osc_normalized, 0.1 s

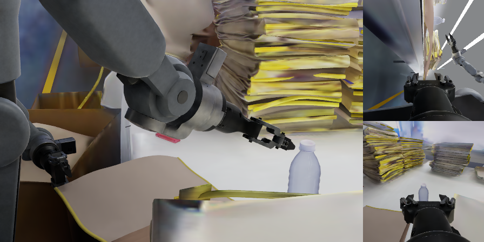R 443 -421 228, 85 18 -50, 21 -98 0, 88. L 161 -37 10, 7 -100 0, 0 0 100, 57. Camera -80 -1118 603, 41 83 -37, 90 -44 0

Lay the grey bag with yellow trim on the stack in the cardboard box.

[0.000, 0.000, 0.000, 0.000, 0.000, 0.000, -0.76, 0.004, -0.023, 0.006, -0.002, 0.003, 0.005, -0.09]
